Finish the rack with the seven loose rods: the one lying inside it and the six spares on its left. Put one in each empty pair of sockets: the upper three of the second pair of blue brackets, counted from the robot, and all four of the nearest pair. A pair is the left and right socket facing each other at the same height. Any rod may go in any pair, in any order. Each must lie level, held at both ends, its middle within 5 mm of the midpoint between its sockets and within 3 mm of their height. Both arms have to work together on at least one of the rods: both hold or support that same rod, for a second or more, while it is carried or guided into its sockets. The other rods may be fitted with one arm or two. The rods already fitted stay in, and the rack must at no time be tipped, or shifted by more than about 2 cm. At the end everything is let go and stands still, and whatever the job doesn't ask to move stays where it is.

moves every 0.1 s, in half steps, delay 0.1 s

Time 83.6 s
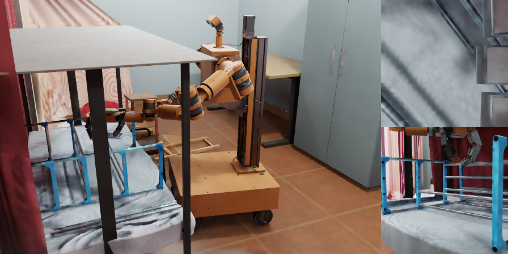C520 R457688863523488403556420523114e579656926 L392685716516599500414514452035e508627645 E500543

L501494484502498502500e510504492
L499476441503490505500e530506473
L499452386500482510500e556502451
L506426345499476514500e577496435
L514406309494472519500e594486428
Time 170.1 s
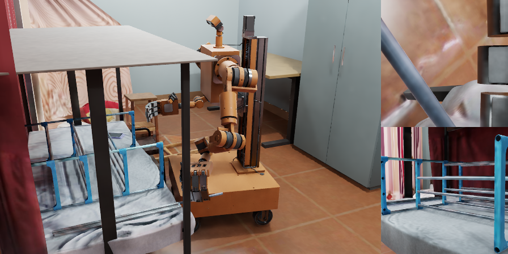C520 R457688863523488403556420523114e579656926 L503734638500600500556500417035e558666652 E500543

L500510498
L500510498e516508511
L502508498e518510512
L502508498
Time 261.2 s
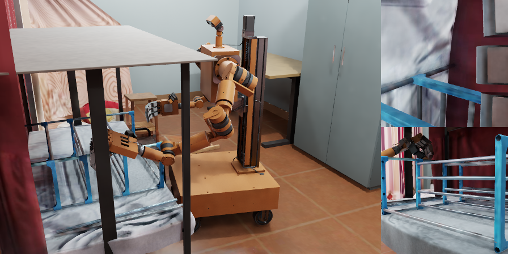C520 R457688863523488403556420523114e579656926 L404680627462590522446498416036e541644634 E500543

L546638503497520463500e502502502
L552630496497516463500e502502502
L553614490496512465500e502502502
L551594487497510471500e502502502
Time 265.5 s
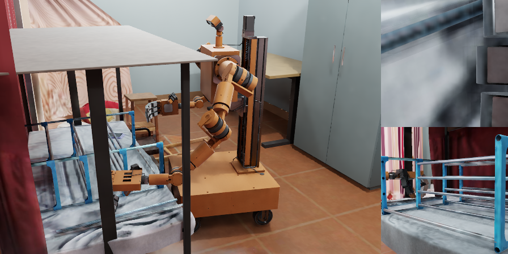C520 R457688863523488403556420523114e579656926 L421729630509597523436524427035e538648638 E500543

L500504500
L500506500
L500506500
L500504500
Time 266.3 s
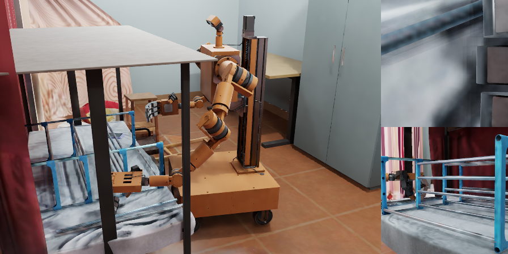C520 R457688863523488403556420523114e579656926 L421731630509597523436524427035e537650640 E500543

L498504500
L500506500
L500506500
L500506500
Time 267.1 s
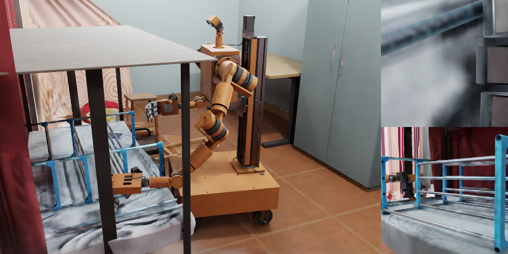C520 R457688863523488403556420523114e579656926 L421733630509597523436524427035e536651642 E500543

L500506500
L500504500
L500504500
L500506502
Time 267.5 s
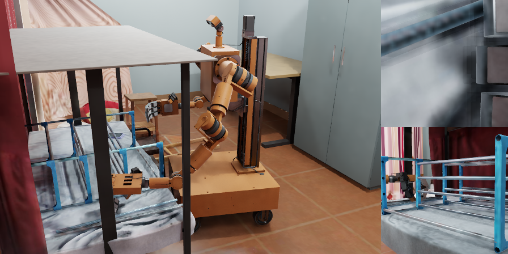C520 R457688863523488403556420523114e579656926 L421733630508597523435523427035e535652643 E500543

L500500500
L500500500
hold
hold
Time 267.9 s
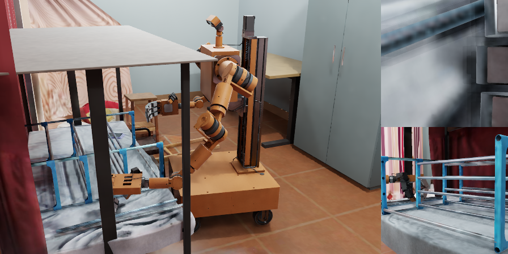C520 R457688863523488403556420523114e579656926 L420733630508597524435523427035e534652643 E500543

hold
L511502506
L520502512
L526502513
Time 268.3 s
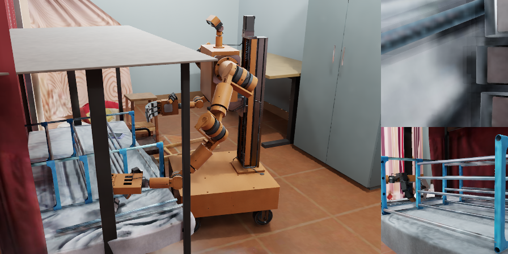C520 R457688863523488403556420523114e579656926 L421734631508597523435523427035e536652642 E500543

L528504511
L526506511
L526504511
L526504513
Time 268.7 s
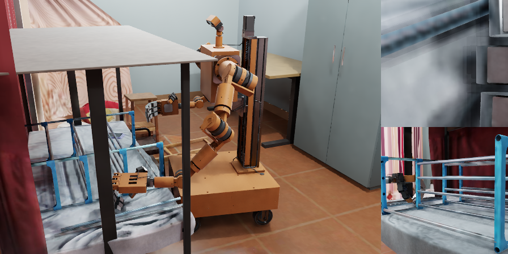C520 R457688863523488403556420523114e579656926 L427734634508597523435522427035e542651639 E500543

L521504510
L521502510
L524502513
L526502513
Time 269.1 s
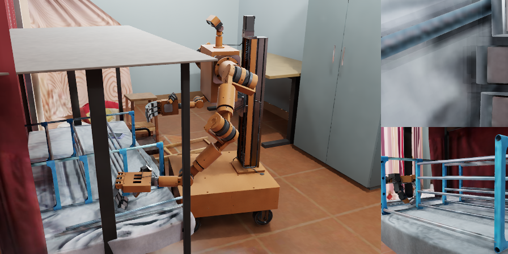C520 R457688863523488403556420523114e579656926 L431734636508597523435522427035e547650637 E500543

L524502511
L526502511
L526502513
L526502513
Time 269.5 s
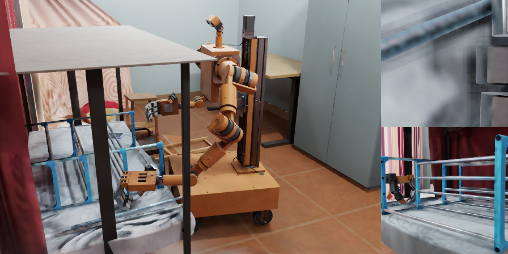C520 R457688863523488403556420523114e579656926 L436734639508597523435522427035e552649635 E500543

L521502510
L521502508
L522502510
L526502513
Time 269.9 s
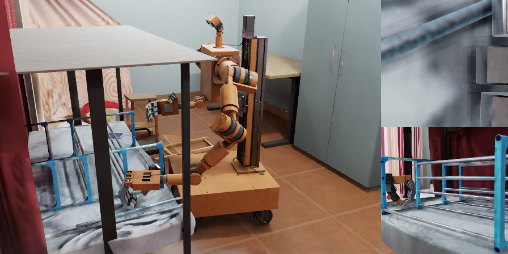C520 R457688863523488403556420523114e579656926 L441735642508597523435523427035e555648633 E500543

L526502513
L526502511
L524502513
L524502513
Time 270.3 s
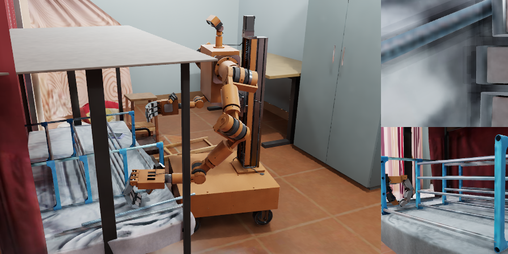C520 R457688863523488403556420523114e579656926 L446735644508597523435522427035e559646632 E500543

L521502510
L521502508
L524502511
L526502513
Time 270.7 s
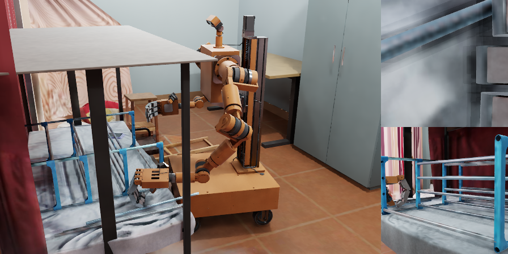C520 R457688864523488403556420523114e579656926 L451735647508597523435522427035e561645631 E500543

L526502513
L524502513
L524502513
L526502513
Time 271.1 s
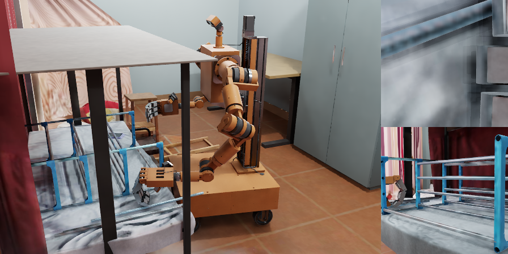C520 R457688864523488403556420523114e579656926 L456735650508597523435522427035e564644630 E500543

L521502508
L521502508
L522502512
L524502513
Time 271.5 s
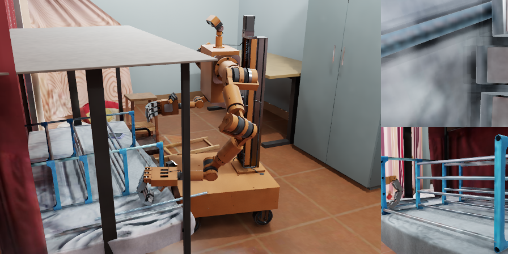C520 R457688864523488403556420523114e579656926 L461735652508597523435522427035e566643630 E500543

L526502513
L526502513
L526502513
L524502511
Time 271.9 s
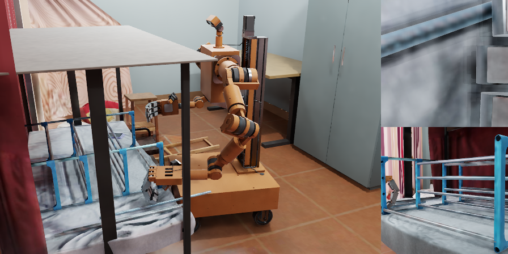C520 R457688864523488403556420523114e579656926 L466735655508597523435522427035e568642629 E500543

L519502510
L519502510
L519500510
L517502507
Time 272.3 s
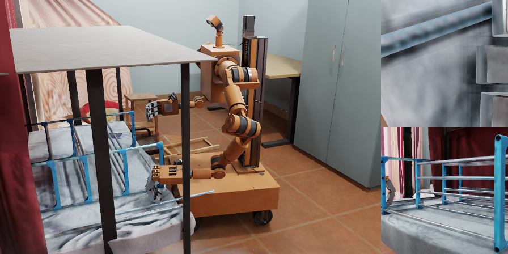C520 R457688864523488403556420523114e579656926 L470735657508597523435522427035e570641629 E500543

L515502507
L513502506
L513502506
L511500506
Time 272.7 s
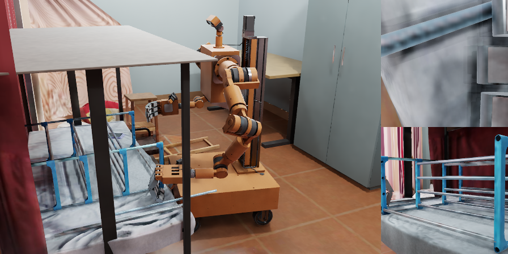C520 R457688864523488403556420523114e579656926 L473735658508597523435522427035e571641629 E500543

L511500504
L509502504
L507502503
L507502503
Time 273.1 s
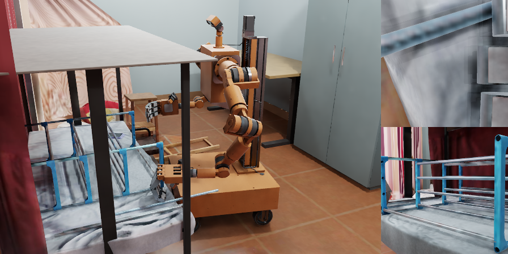C520 R457688864523488403556420523114e579656926 L475735659508597523435522427035e572641629 E500543

L507502503
L506500503
L506500503
L506502503
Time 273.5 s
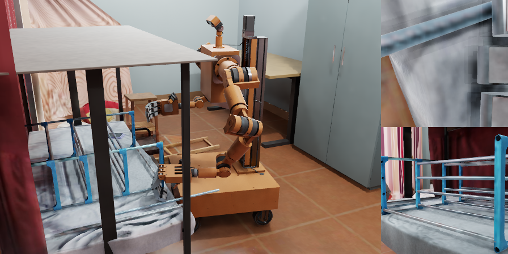C520 R457688864523488403556420523114e579656926 L476735660508597523435522427035e572641629 E500543

L506502501
L504500503
L504500503
L506502501
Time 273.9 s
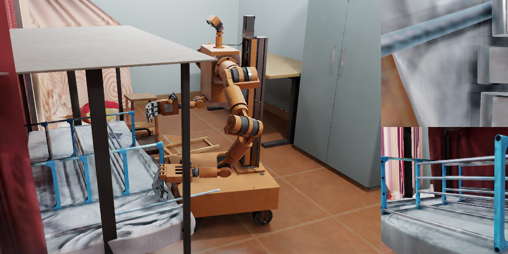C520 R457688864523488403556420523114e579656926 L477735661508597523435522427035e572640629 E500543

L506502501
L504500503
L504500503
L506502501
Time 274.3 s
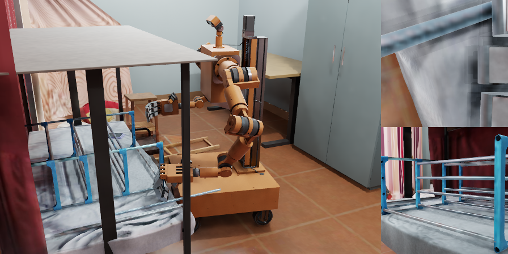C520 R457688864523488403556420523114e579656926 L478736661508597523435522427035e573640629 E500543

L506502503
hold
hold
hold
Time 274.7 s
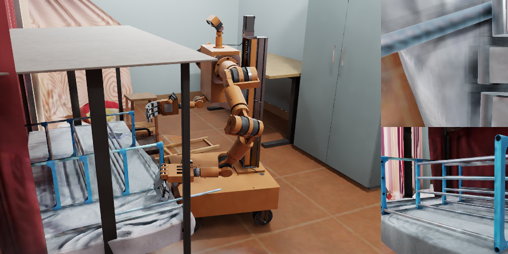C520 R457688864523488403556420523114e579656926 L479736661508597523435522427035e573639628 E500543

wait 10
L500454500
L500408500
L499440496
L499486496
hold
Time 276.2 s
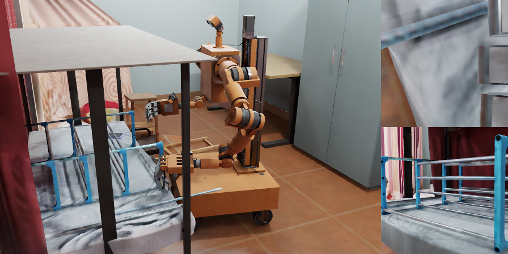C520 R457688864523488403556420523114e579656926 L479724662508597523435523428035e573630624 E500543

hold
hold
L496498497500498502500e500504502
L485492491499490508500e499514506
L471488482497482514500e496528511
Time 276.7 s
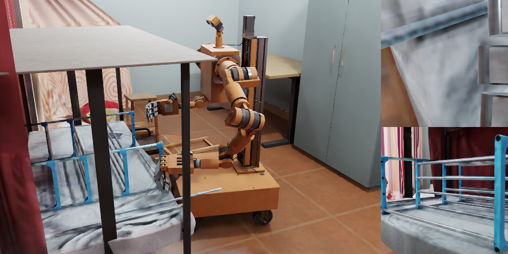C520 R457688864523488403556420523114e579656926 L479724661507597523436522427035e573632625 E500543

L460484472497472518500e492540519
L460482462496462520500e489550524
L466484455496454520500e484558532
L477490447495448515500e481562537
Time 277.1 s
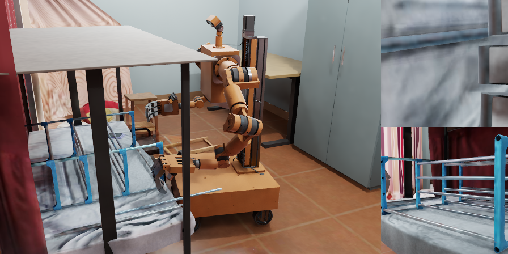C520 R457688864523488403556420523114e579656926 L471721654489598519453512413035e571641629 E500543

L494498446496444511500e478564543
L515510450497440506500e472566550
L536520460498438500500e469564555
L552528473499438494500e467562559
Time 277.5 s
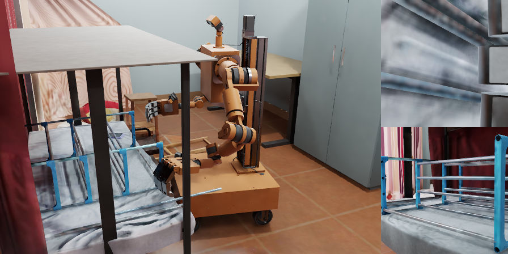C520 R457688864523488403556420523114e579656926 L472722642478597507494505400035e566654639 E500543

L565534490500440488500e464556560
L574536508503444484500e465548559
L577534523506450481500e467540555
L573530532506458481500e471532547
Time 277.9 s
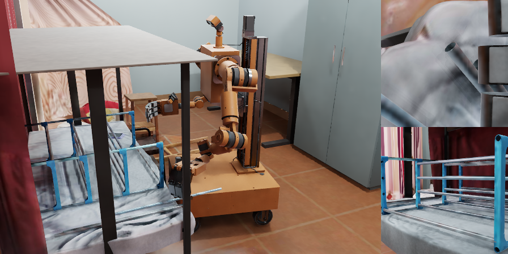C520 R457688864523488403556420523114e579656926 L487729641488599498537503407035e559665651 E500543

L563522534505468483500e476524540
L547514529505478487500e482516529
L527508517503486493500e488508518
L509504508501494496500e495504507
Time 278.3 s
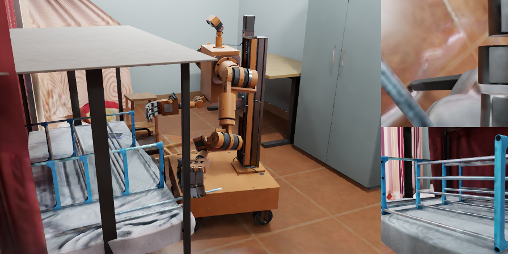C520 R457688864523488403556420523114e579656926 L500733647500600500557500418035e555670658 E500543

hold
hold
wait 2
L500506500
L500510502
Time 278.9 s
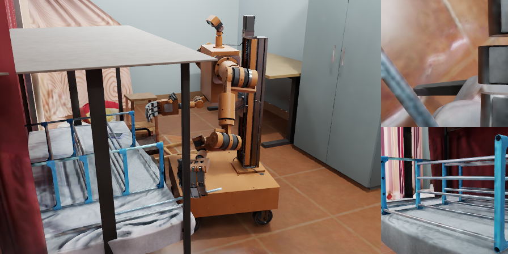C520 R457688864523488403556420523114e579656926 L500734647501600500558500419035e554670659 E500543

L500512502
L498512502500502500500e520510512
L500510502e524510513
L502508502
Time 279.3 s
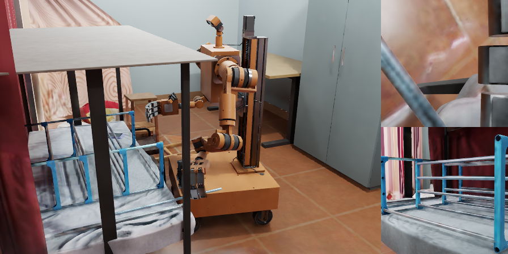C520 R457688864523488403556420523114e579656926 L500736647500600500558500418035e556672661 E500543

L500508502
L500508502
L500506502
L500506502e517506509
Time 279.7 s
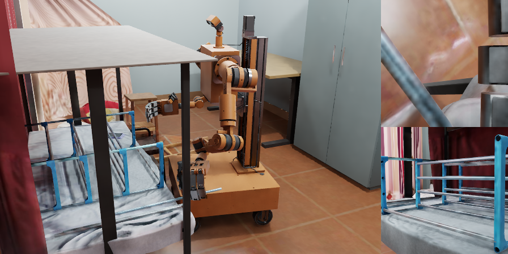C520 R457688864523488403556420523114e579656926 L500737648501600500558500418035e557673663 E500543

L500506500e519506510
L500506500
L500504500
L500504502
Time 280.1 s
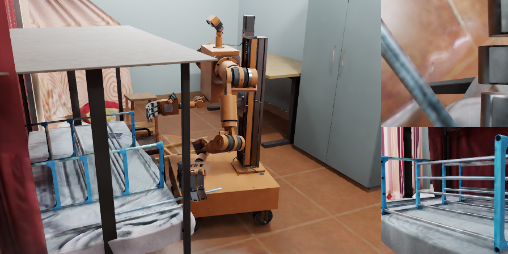C520 R457688864523488403556420523114e579656926 L500739648501600500558500418035e559674665 E500543

L500504502500502500500
L500504502e513504506
L500506500e513506508
L500506500
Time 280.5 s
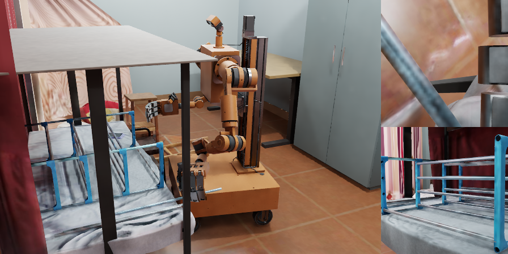C520 R457688864523488403556420523114e579656926 L500739648501600500557500418035e560674665 E500543

L500504502
L500504502
hold
L500502500500500500467
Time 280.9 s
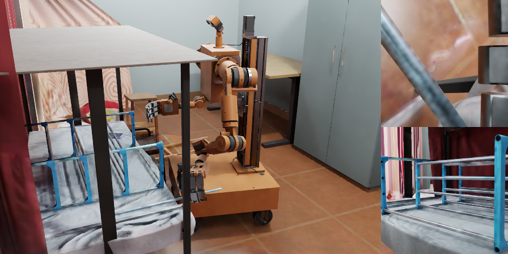C520 R457688864523488403556420523114e579656926 L500740648501600500557500418035e560675666 E500543

L500500500500500500467
hold
hold
hold
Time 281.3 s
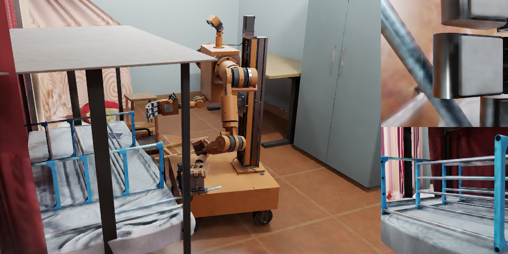C520 R457688864523488403556420523114e579656926 L499740649500600500557500418000e560675666 E500543

hold
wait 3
L500480500
L500462500
L498434498496500509500
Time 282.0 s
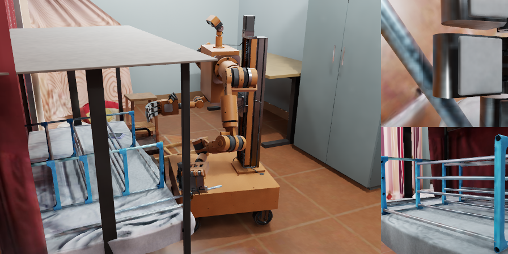C520 R457688864523488403556420523114e579656926 L500738649502600501557500418000e560674665 E500543

L498412498493500517500
L500448500496500509500
L498488500e514502503
Le515504507
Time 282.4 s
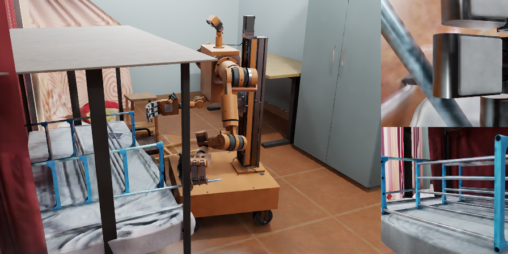C520 R457688864523488403556420523114e579656926 L499726649494600498557501418000e561672661 E500543

hold
hold
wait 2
L502498500499502504500e510500500
L506488501498508512500e529498497
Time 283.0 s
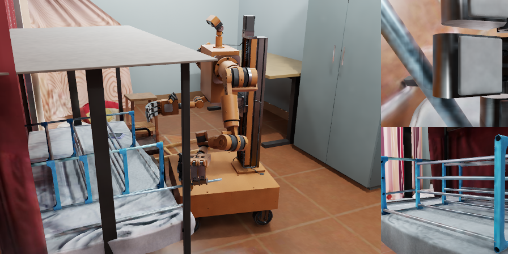C520 R457688864523488403556420523114e579656926 L499726649494600497557501418000e563672661 E500543

L512476502496514522500e552496495
L515460507494520533500e572492495
L522446514493524537500e586486496
L526432525493530539500e594476495
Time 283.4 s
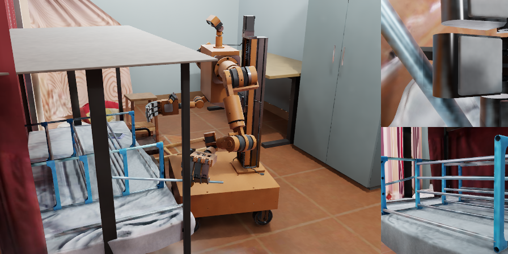C520 R458688864523488403556420523114e579656926 L501719650474596497545509411000e574670660 E500543

L526420537494534542500e595468493
L528414546495536538500e589462492
L529414550498536534500e581460490
L527422552499532528500e567462492
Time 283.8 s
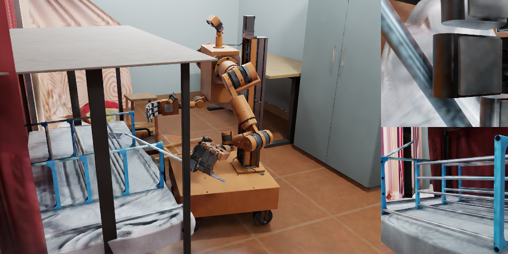C520 R457688864523488403556420523114e579656926 L506702658446584504518516403000e593664659 E500543

L523438543500524520500e548468495
L513464527502516513500e529480497
L506486511499506504500e513492498
L502496502
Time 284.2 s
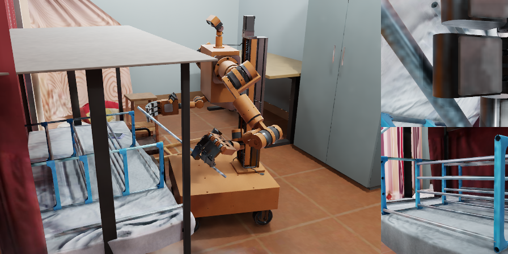C520 R457688864523488403556420523114e579656926 L510691666437576513501518402000e602659658 E500543

hold
hold
hold
L487506514498506498500e492502497
L451526548493520484500e470510488
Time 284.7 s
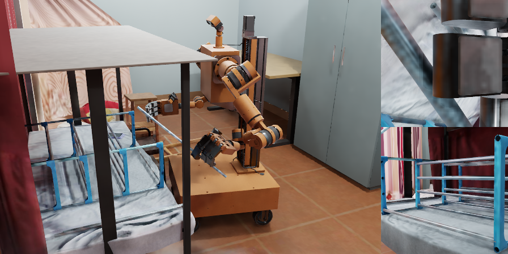C520 R457688864523488403556420523114e579656926 L509691666437577513500517401000e601659658 E500543

L412546590483538472500e439518477
L394554621469552468500e416518468
L395552635455560467500e403514463
L412546630446562472500e399504463
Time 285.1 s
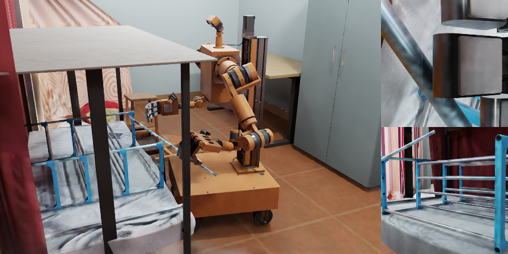C520 R457688863523488403556420523114e579656926 L492702686460591513473502404000e589662653 E500543

L436540610443556479500e407496464
L458530580449544488500e426492474
L477516545469526494500e454494483
L491506517488510498500e483498495
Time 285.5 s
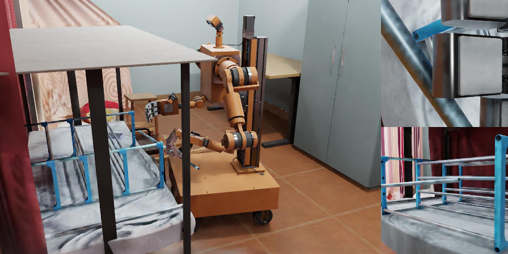C520 R457688863523488403556420523114e579656926 L480710708475596489439475425000e571662647 E500543

L497500504
hold
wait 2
L487508502500502498500e492498499
L456526506504510489500e467492490
